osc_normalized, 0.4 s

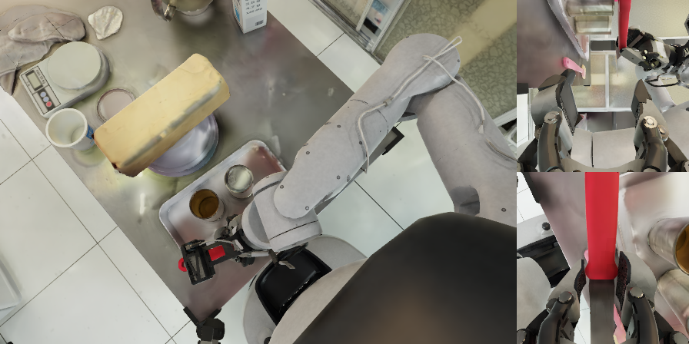R 261 51 125, 11 47 -88, 93 -36 -7, 32. L 169 192 86, 68 -73 0, 0 0 100, 54. Camera 229 -2 796, 16 -15 -98, -68 -74 0

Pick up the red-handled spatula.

[-0.073, 0.131, -0.087, 0.038, -0.055, 0.180, 1.00, 0.000, 0.000, 0.000, 0.000, 0.000, 0.000, 0.11]
